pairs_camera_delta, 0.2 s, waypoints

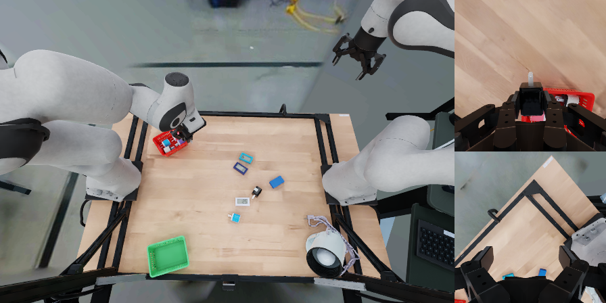R 405 -275 717, -2 41 91, 70 66 -28, 85. L -173 -70 913, -8 44 90, -75 56 -34, 30. Camera 930, 2 -41 -91

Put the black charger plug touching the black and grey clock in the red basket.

R: position x=+0 y=+0 z=+0 | L: position x=-53 y=-2 z=+11 rotation rx=-3.5 ry=-1.0 rz=+3.7 grip=-30
